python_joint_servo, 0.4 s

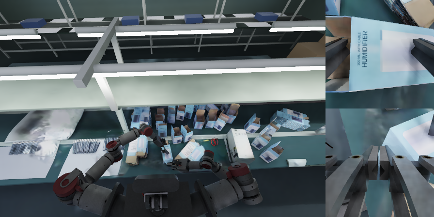R joints 115 -68 -113 -120 50 81 -9, 243 -72 82, 25 68 -69, 94 -34 0, 2. L joints 12 102 -16 -33 -98 65 26, 381 -68 68, -17 -53 -83, -95 -13 28, 82. Camera -96 -27 1210, 65 -1 -76, -3 -100 -1
right.servo_j([2.004, -1.186, -1.971, -2.101, 0.866, 1.415, -0.157])
right.gripper.move(0.002)
left.servo_j([0.214, 1.778, -0.273, -0.571, -1.716, 1.130, 0.459])
left.gripper.move(0.082)

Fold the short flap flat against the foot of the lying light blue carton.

right.servo_j([1.927, -1.174, -1.970, -2.065, 0.851, 1.309, -0.219])
right.gripper.move(0.001)
